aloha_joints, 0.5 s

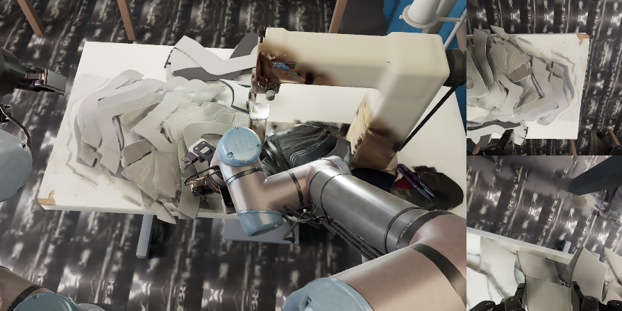R joints 115 -84 131 -149 -82 8, 354 41 75, 14 20 -97, -31 94 15, 54. L joints 71 -125 112 -102 -82 -16, 376 354 422, 45 -2 -89, 1 100 -2, 87. Camera -77 -37 1013, 50 4 -87, 7 -100 0
[1.239, -2.187, 1.948, -1.775, -1.437, -0.286, 0.99, 2.003, -1.469, 2.285, -2.597, -1.439, 0.147, 0.61]

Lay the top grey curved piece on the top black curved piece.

[1.239, -2.187, 1.948, -1.775, -1.437, -0.286, 0.99, 2.077, -1.759, 2.319, -2.311, -1.462, 0.193, 0.40]
